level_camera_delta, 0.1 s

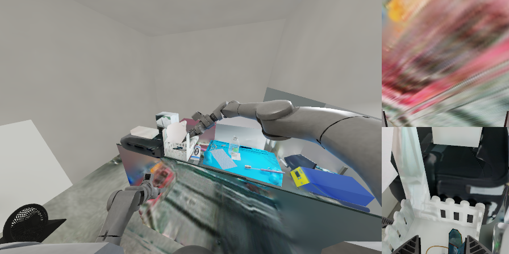R -51 386 652, -77 64 4, 10 5 99, 44. L -236 694 501, -1 76 65, 100 0 0, 119. Base. Camera 490, 0 41 91, 100 0 0

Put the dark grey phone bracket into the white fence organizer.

R500500500500500500501 L500500500500500500499 B500500500
